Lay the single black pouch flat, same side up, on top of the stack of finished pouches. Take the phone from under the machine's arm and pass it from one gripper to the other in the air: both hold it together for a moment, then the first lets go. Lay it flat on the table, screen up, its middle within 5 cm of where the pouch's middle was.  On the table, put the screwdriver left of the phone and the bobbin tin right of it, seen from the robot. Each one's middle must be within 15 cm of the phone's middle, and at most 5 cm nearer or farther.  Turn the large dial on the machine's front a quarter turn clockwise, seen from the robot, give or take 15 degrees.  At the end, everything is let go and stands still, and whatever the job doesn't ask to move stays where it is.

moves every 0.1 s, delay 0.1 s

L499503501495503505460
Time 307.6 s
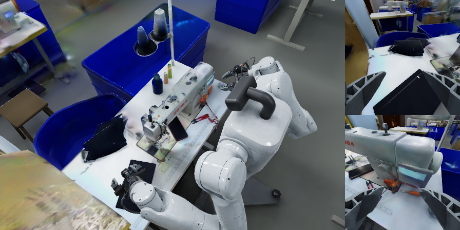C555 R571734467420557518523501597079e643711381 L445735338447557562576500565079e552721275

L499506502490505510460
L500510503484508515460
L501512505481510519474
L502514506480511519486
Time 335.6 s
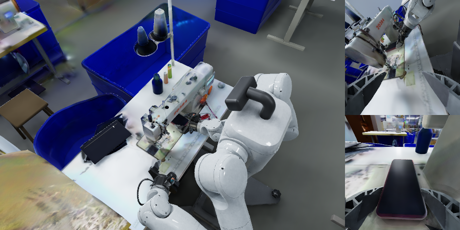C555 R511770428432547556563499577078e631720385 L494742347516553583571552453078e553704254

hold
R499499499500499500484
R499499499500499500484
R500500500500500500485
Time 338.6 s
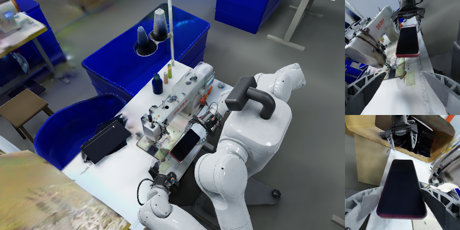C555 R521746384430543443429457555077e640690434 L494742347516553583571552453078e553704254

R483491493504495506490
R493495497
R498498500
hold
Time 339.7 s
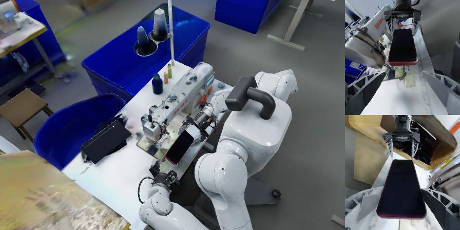C555 R515744381431541441429449548077e635698432 L495743350516553583572551453078e552705255

L510502520e495501500
L512501517
L512499517
L513499519
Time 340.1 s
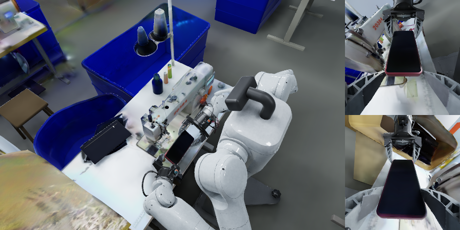C555 R515743381431541440429449548077e635698432 L499744357516553583572551453078e552706256

L514499520
L514498520
L512498516
L509498512
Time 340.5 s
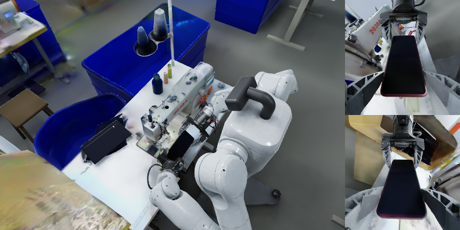C555 R515743381431541440429449548077e635698432 L503744365516553583572551453079e553708258

L505499506
L502499503
hold
hold
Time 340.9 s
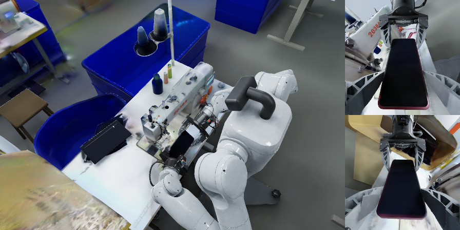C555 R515743381431541440429449548077e635698432 L505744367517553583572551453079e553709259

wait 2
L500500500500501500483
L500500500500501500483
L500501500500500500485
L501501499500500500485
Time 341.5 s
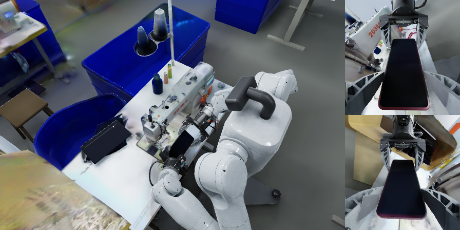C555 R515743381431541440429449548077e635698432 L505744367517552583572552453077e553709259

L501501499500500500485
L500500500
hold
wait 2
R500500501500500500514
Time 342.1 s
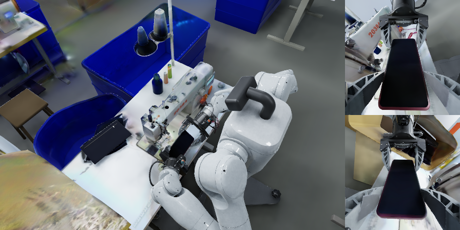C555 R515743381431541440429449548077e635698432 L505744367517552584572552453077e553709259

hold
hold
hold
hold
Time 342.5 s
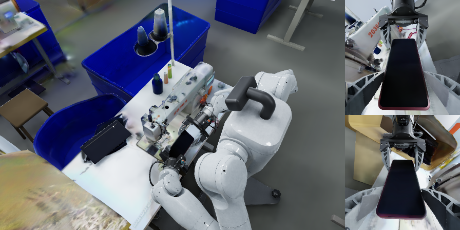C555 R515743381431541440429449548079e636697433 L505744367517552583572552453077e553709259

hold
R506499507
R511497514
R518497523
R523496527
R520498524
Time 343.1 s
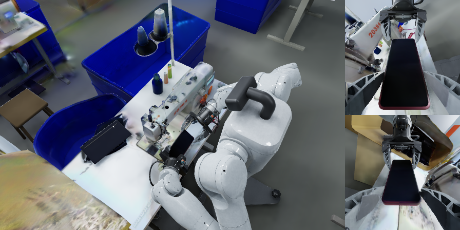C555 R519740387430539440430448549079e638689437 L505744367517552583572552453077e553709259

R517501517
R511503507
R507506501
R503505499
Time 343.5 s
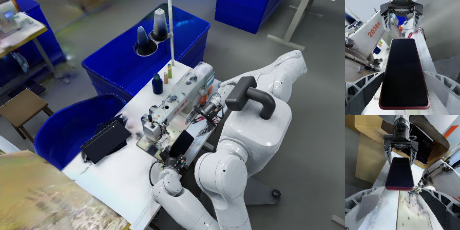C555 R524739393430540440429448548079e639677442 L505744367517553583572551453077e553709259

R502504500
R503504500
R503504500
R502503500
R501502500
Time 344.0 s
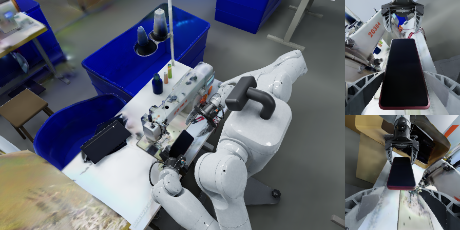C555 R524740393430540440429449548079e639677441 L505744367517553583572551453077e553709259

hold
hold
hold
R508503508498507497463 L496501488500496498490
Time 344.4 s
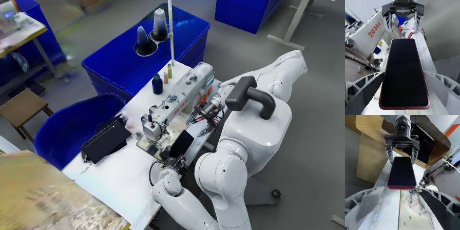C555 R525740393431540440429449548079e638674443 L505744367517553583572551453077e554708259

R517506517495513493463 L491502477500492496490
R531511522491518488477 L486504463500486495490
R540518523489519484495 L482505455501483494490
R546520532489523482500e463449509 L479509456500480492490
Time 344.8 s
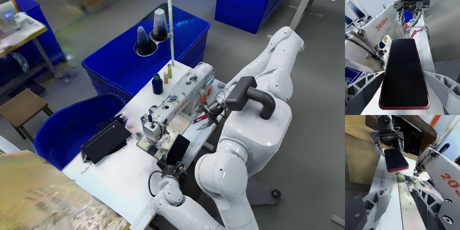C555 R530741402422541453438461568043e626653453 L501744357508550586580548464077e561704257

R540514535490525484500 L476511462500477491490
R537512532489524485500 L477512473501476490490
R536512533489524486500 L477513479501477490490
R537513535490524486500 L478513486501477491490
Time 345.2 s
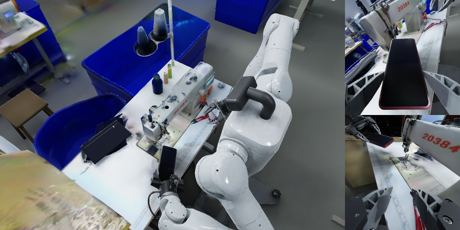C555 R546747416419553474462486591043e615638455 L491748344487549586593537493077e572699260

R537512535490524485500 L478513490501477491490
R537512540490522485500 L479513494502478491490
R538512545491520486500e492484495 L477512497502478491490
R534512553496512489500e501487494 L478512499502478491490
